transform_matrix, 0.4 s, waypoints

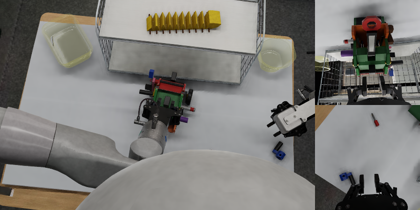R 376 -238 101, -23 43 -87, 78 62 9, 21. L 388 47 154, 70 -10 -71, 13 99 -1, 25. Camera 96 34 1021, 32 4 -95, 11 -99 0
right matrix: -0.576 0.783 -0.234 0.376 0.663 0.615 0.426 -0.238 0.478 0.090 -0.874 0.101; gripper: 0.021
left matrix: -0.703 0.135 0.698 0.388 0.089 0.991 -0.102 0.047 -0.705 -0.010 -0.709 0.154; gripper: 0.025

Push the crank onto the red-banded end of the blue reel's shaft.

right matrix: -0.713 0.657 -0.244 0.372 0.603 0.753 0.265 -0.271 0.358 0.042 -0.933 0.085; gripper: 0.020
left matrix: -0.704 0.134 0.697 0.386 0.088 0.991 -0.101 0.047 -0.705 -0.010 -0.709 0.152; gripper: 0.026
